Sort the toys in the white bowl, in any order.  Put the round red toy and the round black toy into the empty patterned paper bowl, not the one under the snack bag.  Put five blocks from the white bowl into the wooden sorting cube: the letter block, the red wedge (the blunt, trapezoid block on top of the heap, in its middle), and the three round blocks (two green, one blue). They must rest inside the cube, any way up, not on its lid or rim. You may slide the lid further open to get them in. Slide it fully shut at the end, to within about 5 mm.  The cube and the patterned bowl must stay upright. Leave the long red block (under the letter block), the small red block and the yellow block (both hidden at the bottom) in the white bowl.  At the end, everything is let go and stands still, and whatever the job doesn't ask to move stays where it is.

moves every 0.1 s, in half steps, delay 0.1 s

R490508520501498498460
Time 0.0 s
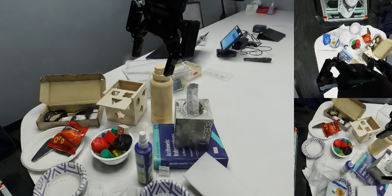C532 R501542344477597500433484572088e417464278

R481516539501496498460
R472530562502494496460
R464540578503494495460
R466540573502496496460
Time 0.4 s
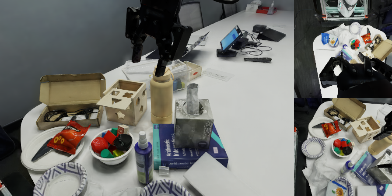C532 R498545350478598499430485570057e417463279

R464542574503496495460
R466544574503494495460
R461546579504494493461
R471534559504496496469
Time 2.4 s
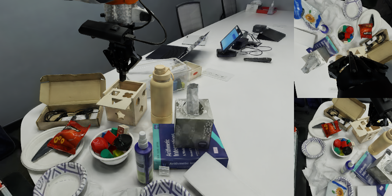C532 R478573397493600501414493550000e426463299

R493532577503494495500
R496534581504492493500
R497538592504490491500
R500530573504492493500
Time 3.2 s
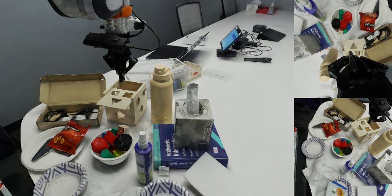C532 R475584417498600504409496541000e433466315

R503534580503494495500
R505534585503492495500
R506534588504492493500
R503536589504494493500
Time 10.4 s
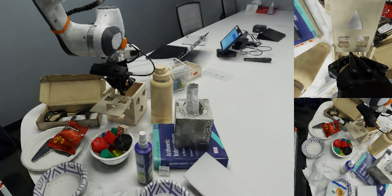C532 R471611433503600509406500535000e440477335

hold
R498476499
R500452500
R495424487496504498500
R488404470494510499500
R480406450490526497540
R473418438488538496540
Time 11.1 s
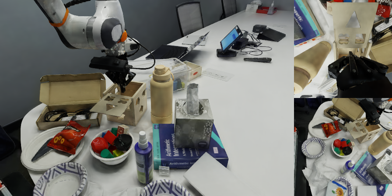C532 R472604433503600508407500537001e439475333

R469442427485546495540
R471462419484550492540
R476478417482550491537
R481484417481552493528
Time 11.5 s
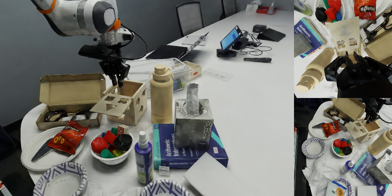C532 R467595427505600500420504559037e435471327

R486488420481552493520
R490490421481552493512
R496492422481552493500
R500492424482552496500
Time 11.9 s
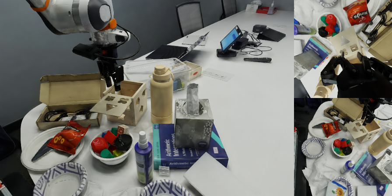C532 R465595419504600492435509576057e434470325

R506494425482552496500
R509496428483552498500
R511498432482552500500
R509500436483552503500
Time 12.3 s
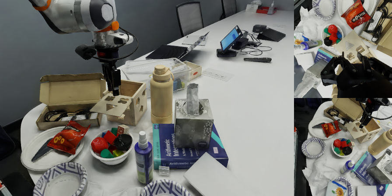C532 R466596411501598482459517590057e434470324

R514502440483552503500
R517504444484554505500
R521506448484554505500
R524510452483554507500
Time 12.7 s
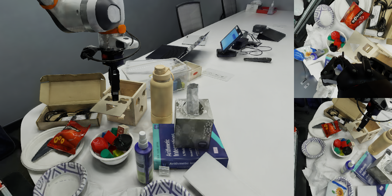C532 R469597404493597476483522596057e435470324

R528512456485554508500
R528512460484554510500
R531514464484554510500
R533514465485554513500
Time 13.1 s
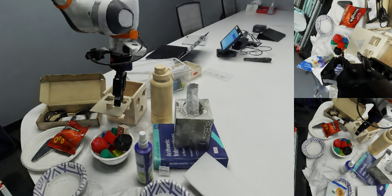C532 R473599398482595474507528596057e438471325

R535514466485554513500
R537516465487554513500
R537516465487552513500
R536514468488546512500
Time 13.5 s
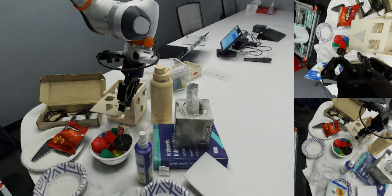C532 R479602394470592476530533590057e442473327

R528510474490538511500
R521508479491530509500
R515504483492526507500
R512502484492522507500
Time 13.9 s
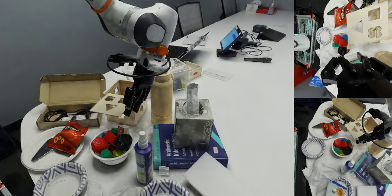C532 R483604391462590480542536583057e446474328

R512502484492518507500
R512502484494518508500
R512502484495518506500
R511502483495516506500
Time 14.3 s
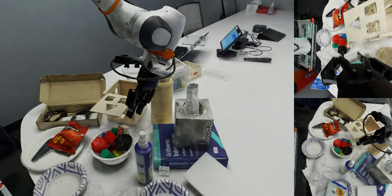C532 R485605390459589482548538579057e447475329

R507500486495510506500
R501496489494508504500
R497494492494504504500
R496494494494504504500
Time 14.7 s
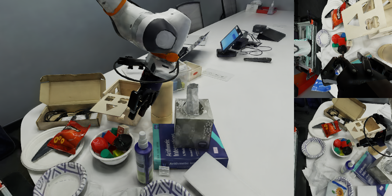C532 R487606389458589483550539577057e448476329

R496494494496504504500
R497496492496504503500
R497496492
R499498493
